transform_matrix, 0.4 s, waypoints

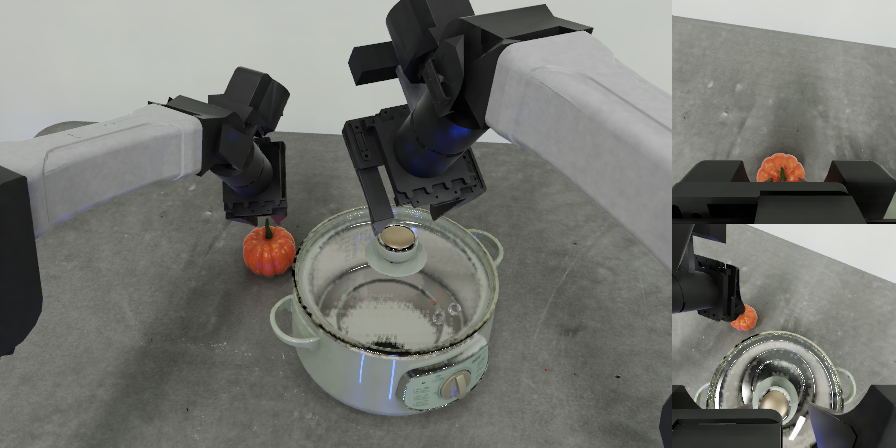R 404 -101 214, 50 24 -83, 43 -90 0, 67. L 530 86 88, 63 -3 -78, 7 -99 9, 30. Camera -33 -61 601, 74 6 -67, 8 -100 0
right matrix: 0.752 0.432 0.498 0.404 0.361 -0.902 0.237 -0.101 0.552 0.001 -0.834 0.214; gripper: 0.067
left matrix: 0.775 0.071 0.628 0.530 0.112 -0.993 -0.026 0.086 0.622 0.091 -0.778 0.088; gripper: 0.030

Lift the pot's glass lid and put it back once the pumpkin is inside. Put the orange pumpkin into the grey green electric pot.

right matrix: 0.765 0.439 0.472 0.400 0.377 -0.898 0.225 -0.097 0.523 0.005 -0.852 0.189; gripper: 0.068
left matrix: 0.767 0.087 0.635 0.539 0.124 -0.992 -0.014 0.087 0.629 0.090 -0.772 0.077
